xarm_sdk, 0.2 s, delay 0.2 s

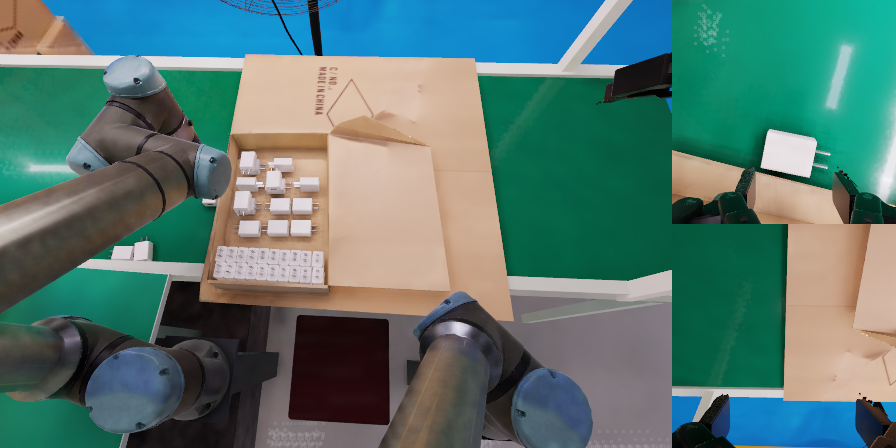R 378 -362 427, 51 -1 -86, 0 100 -1, 87. L 423 330 67, -4 1 -100, 97 24 -4, 57. Camera 70 -8 750, 36 4 -93, 5 -100 -2
right.set_servo_cartesian([377.6, -362.2, 426.6, -179.2, 30.5, -179.3])
right.set_gripper_position(844)
left.set_servo_cartesian([422.7, 329.7, 66.8, -177.7, -1.1, 103.6])
left.set_gripper_position(553)

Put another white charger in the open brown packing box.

right.set_gripper_position(850)
left.set_servo_cartesian([415.0, 341.4, 51.8, -180.0, 0.1, 93.1])
left.set_gripper_position(550)
